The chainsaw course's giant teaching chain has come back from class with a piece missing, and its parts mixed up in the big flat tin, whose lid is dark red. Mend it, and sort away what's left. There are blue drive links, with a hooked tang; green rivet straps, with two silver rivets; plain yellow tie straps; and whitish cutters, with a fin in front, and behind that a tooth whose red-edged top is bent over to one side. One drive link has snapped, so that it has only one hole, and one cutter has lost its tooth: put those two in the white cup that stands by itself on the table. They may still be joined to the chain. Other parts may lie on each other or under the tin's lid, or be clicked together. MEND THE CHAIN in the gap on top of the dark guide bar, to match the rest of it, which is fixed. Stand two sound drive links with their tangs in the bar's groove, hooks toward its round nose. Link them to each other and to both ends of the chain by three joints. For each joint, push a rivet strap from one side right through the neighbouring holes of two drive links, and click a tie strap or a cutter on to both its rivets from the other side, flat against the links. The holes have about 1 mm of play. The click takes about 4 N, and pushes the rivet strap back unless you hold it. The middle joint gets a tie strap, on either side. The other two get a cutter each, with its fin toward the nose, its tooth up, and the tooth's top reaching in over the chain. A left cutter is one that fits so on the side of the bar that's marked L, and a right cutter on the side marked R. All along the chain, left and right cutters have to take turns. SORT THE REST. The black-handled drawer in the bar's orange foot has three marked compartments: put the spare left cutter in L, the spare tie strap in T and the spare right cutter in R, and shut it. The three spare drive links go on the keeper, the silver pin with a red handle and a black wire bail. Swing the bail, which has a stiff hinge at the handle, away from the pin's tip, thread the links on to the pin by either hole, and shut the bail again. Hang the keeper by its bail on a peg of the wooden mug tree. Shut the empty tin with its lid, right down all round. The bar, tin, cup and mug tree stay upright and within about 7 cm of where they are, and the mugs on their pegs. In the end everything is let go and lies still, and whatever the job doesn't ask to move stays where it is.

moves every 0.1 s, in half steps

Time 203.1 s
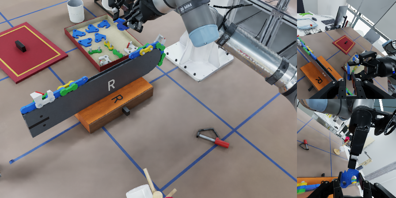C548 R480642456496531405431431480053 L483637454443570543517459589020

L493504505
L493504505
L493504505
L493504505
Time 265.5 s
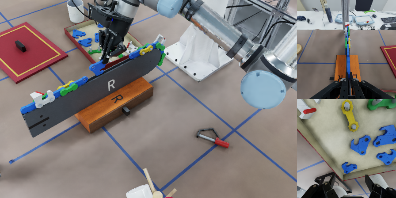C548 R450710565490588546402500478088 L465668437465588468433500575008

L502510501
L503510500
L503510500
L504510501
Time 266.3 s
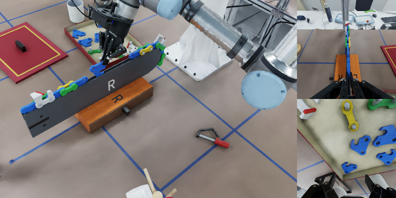C548 R450710565490588546402500478088 L465670437465588468433500575008

L502512501
L502510501
L502510501
L502512501
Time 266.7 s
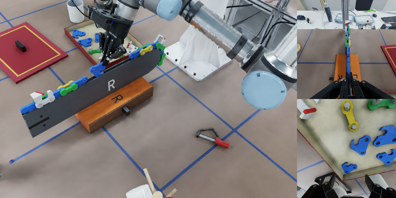C548 R450710565490588546402500478088 L465671437465588468433500575008

L504512501
L504512501
L504512501
L502512501
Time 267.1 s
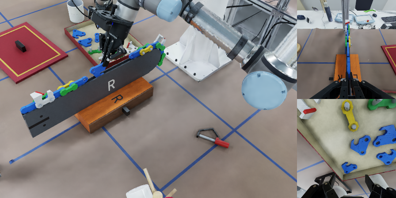C548 R450710565490588546402500478088 L465672437465588468433500575008

L502510501
L502510501
L502510501
L502512501
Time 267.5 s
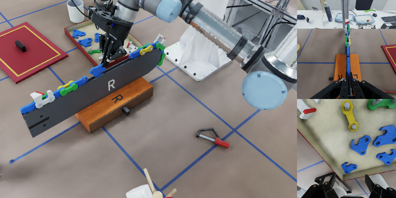C548 R450710565490588546402500478088 L465673437465588468433500575008

L503512503
L504512501
L504512501
L503510500
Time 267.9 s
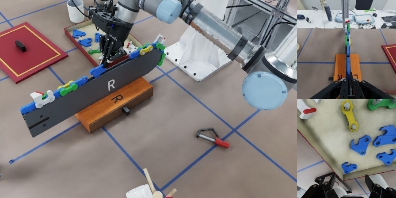C548 R450710565490588546402500478088 L465674437465588468433500575008

L502510501
L502512501
L502512501
L502512501
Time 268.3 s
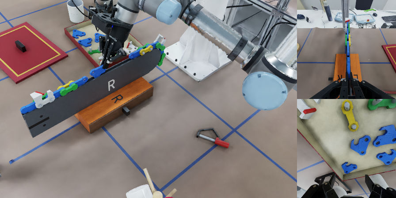C548 R450710565490588546402500478088 L465674437465588468433500575008

L502512501
L503512503
L504510501
L504510501
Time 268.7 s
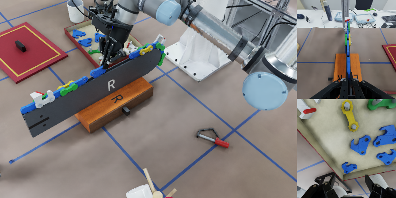C548 R450710565490588546402500478088 L465675437465588468433500575008

L503510500
L502512501
L502512501
L502512501
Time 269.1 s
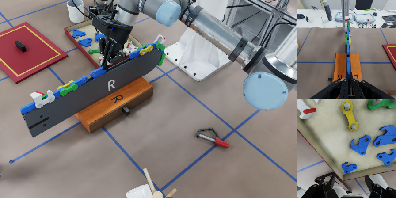C548 R450710565490588546402500478088 L465676437465588468433500575008

L503512503
L503510503
L503508503
L503508500
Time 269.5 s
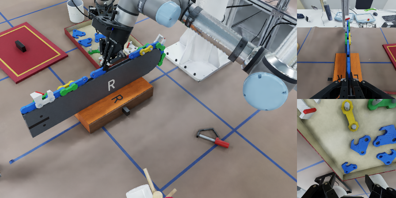C548 R450710565490588546402500478088 L465677437465588468433500575008

L503506500
L503504500
hold
hold
hold
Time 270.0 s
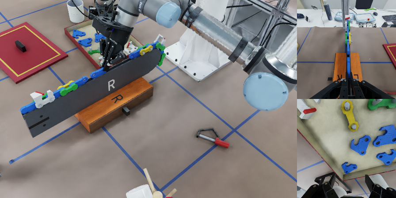C548 R450710565490588546402500478088 L465677437465588468433500575008

L502502501502500501514
L502502501502500501512
L502488501502500501512
L502474501500500500512
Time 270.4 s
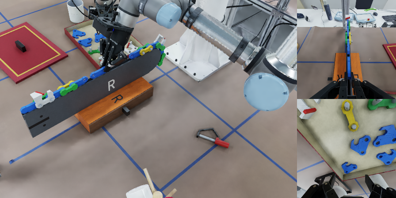C548 R450710565490588546402500478088 L465678437464588468433500575015

L500458500
L498446499
L496438499
L496436499
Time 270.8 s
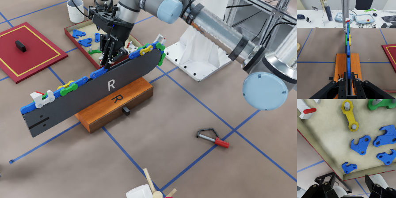C548 R450710565490588546402500478088 L466673438465588468433500575020

L496448499
L497462500
L497474500
L497484500
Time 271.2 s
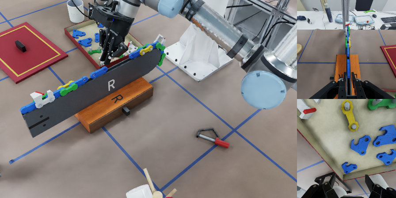C548 R450710565490588546402500478088 L466668438465588468433500575020

L497488500
L496490499
L497492497
L498494499
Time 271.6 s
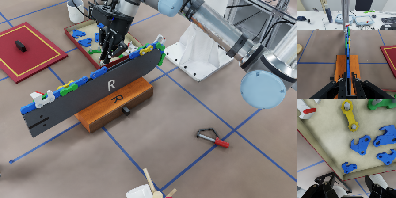C548 R450710565490588546402500478088 L465667438465588468433500575020

hold
hold
hold
hold
hold
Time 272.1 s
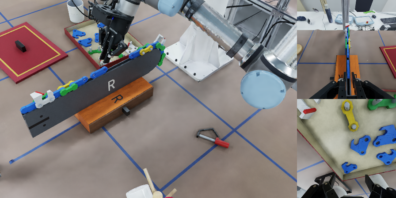C548 R450710565490588546402500478088 L465667438464588468433500575020

R499510507500500500488
R498520511500500500488
R498526514500500500488
R496532517
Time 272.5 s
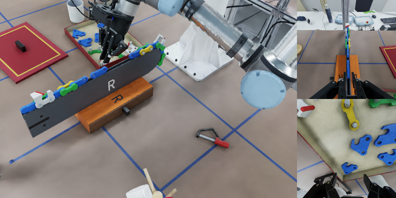C548 R450712566490588546402500478078 L465667438464588468433500575020

R494536519500500500495
R496532517
R496534517
R496536520
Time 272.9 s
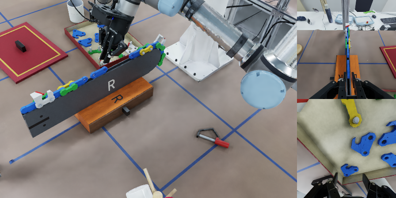C548 R449715568490588546402500478076 L465667438464588468433500575020

R497528516
R495526514
R497524513
R497524513
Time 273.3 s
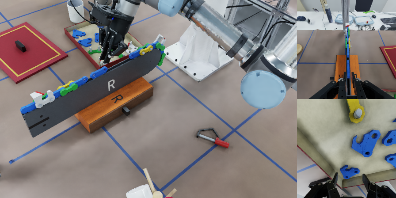C548 R449719570490588546402500478076 L465667438464588468433500575020

R498524511
R498522511
R498518509
R498516509
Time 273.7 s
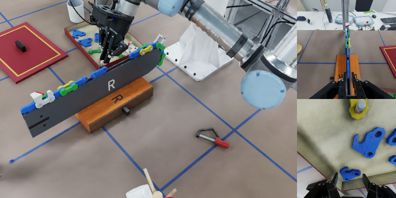C548 R448722572490588546402500478076 L465667438464588468433500575020

R498514506
R498512506
R499510504
R499508504
